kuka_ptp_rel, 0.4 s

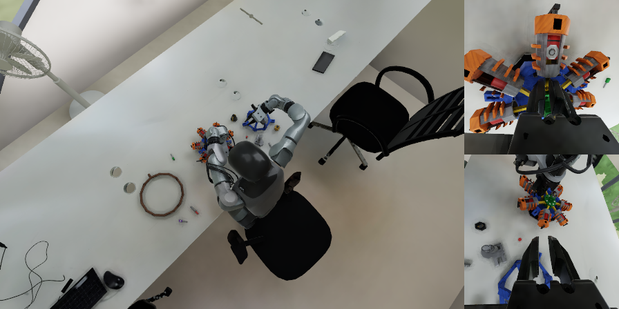R joints -55 -91 74 21 48 -52 55, 257 -212 148, 24 74 -63, 93 2 38, 13. L joints -103 -8 -124 81 -7 -73 -67, 280 -10 59, 3 26 -97, 36 90 25, 7. Camera -76 196 1235, 23 -20 -95, -68 -74 -1

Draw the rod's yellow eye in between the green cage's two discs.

R: GRIP(13.7)
L: PTP_REL {A1 -0.04, A2 -0.07, A3 -0.30, A4 0.91, A5 0.53, A6 0.04, A7 1.66}
L: GRIP(0.0)
